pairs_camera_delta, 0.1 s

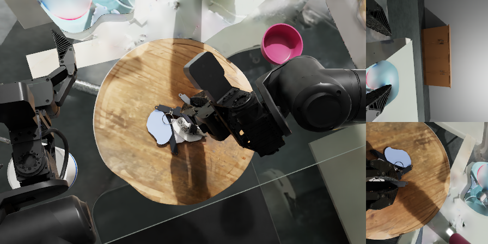R 18 -38 805, -38 -18 91, 74 -65 18, 13. L -271 -159 640, -24 -91 33, 97 -19 18, 95. Camera 867, 15 -12 -98

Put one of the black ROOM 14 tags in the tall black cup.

R: position x=+28 y=+10 z=-19 rotation rx=-0.5 ry=+1.4 rz=-8.5 grip=-13
